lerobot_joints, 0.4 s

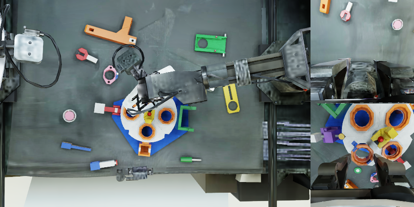R joints 9 20 -3 0 72 62, -78 -31 108, 0 0 -100, -62 79 0, 47. L joints -2 -36 32 0 89 -3, -7 287 242, 0 -9 -100, -100 -1 0, 39. Camera -122 0 852, 3 -6 -100, 0 -100 6
{"right_j1.pos": 8.7, "right_j2.pos": 19.8, "right_j3.pos": -3.1, "right_j4.pos": 0.3, "right_j5.pos": 72.0, "right_j6.pos": 61.8, "right_grip.pos": 75, "left_j1.pos": -2.3, "left_j2.pos": -35.7, "left_j3.pos": 31.7, "left_j4.pos": -0.2, "left_j5.pos": 88.7, "left_j6.pos": -3.2, "left_grip.pos": 61}

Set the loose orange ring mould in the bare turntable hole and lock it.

{"right_j1.pos": 8.5, "right_j2.pos": 19.4, "right_j3.pos": -2.1, "right_j4.pos": 0.2, "right_j5.pos": 71.2, "right_j6.pos": 61.7, "right_grip.pos": 6, "left_j1.pos": -2.3, "left_j2.pos": -35.7, "left_j3.pos": 31.7, "left_j4.pos": -0.2, "left_j5.pos": 88.7, "left_j6.pos": -3.2, "left_grip.pos": 62}
